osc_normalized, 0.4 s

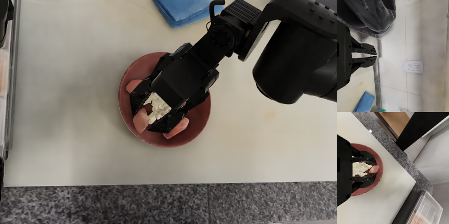R 260 -12 47, -36 26 -90, 74 67 -10, 33. L 487 231 188, 95 -13 -28, -14 -99 -2, 4. Camera 147 193 716, 17 -35 -92, -6 -94 34

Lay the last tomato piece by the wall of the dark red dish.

[0.265, -0.246, 0.432, -0.141, -0.199, 0.087, -0.48, 0.000, 0.000, 0.000, 0.000, 0.000, 0.000, 0.92]
